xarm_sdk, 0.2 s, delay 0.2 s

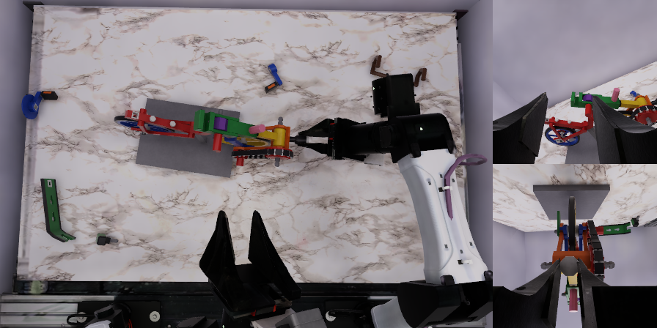R 406 -132 171, 4 59 -81, -100 10 2, 19. L 259 0 402, 96 -14 23, 0 -86 -50, 46. Camera 301 0 853, 8 -1 -100, 0 -100 1
right.set_servo_cartesian([406.5, -132.4, 170.7, 178.8, 36.0, -96.2])
right.set_gripper_position(182)
left.set_servo_cartesian([258.9, 0.5, 401.5, -65.5, -56.5, -118.9])
left.set_gripper_position(440)

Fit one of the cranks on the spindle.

right.set_servo_cartesian([406.5, -132.4, 170.7, 178.8, 36.1, -96.1])
right.set_gripper_position(0)
left.set_servo_cartesian([283.7, 56.8, 417.6, -58.8, -68.3, -119.8])
left.set_gripper_position(434)
